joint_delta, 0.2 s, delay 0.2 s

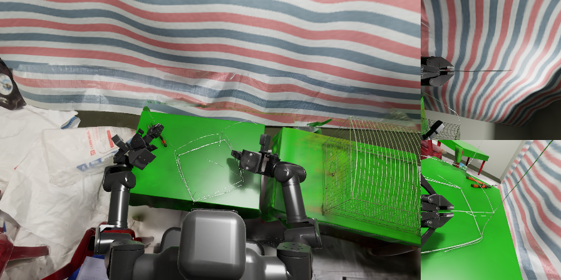R joints -17 -22 10 -83 -61 59 13, 529 -110 104, 47 74 -48, 28 -64 -71, 3. L joints -10 25 -2 -79 47 3 -51, 576 234 273, 67 -69 27, -74 -62 26, 2. Camera 15 4 1340, 43 0 -90, 2 -100 1

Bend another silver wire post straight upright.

R500500500500500500500497 L546528457379373449563498
